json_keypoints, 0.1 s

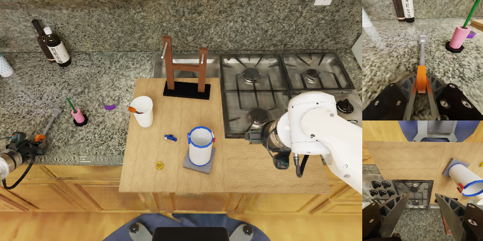R 377 -212 244, 43 0 -91, -1 100 -1, 59. L 493 591 3, 79 -10 -61, -12 -99 1, 12. Camera -3 -2 877, 57 4 -82, 3 -100 -3
{"right": {"points": [326.1, -212.0, 352.6, 377.7, -251.5, 244.3, 376.6, -172.6, 243.7]}, "left": {"points": [398.3, 602.9, 76.1, 490.8, 575.0, 3.1, 494.7, 606.8, 2.9]}}

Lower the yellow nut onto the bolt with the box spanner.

{"right": {"points": [326.1, -211.9, 352.8, 377.7, -251.8, 244.4, 376.6, -172.2, 243.9]}, "left": {"points": [398.9, 602.7, 78.1, 492.9, 580.8, 6.1, 495.3, 600.7, 6.0]}}
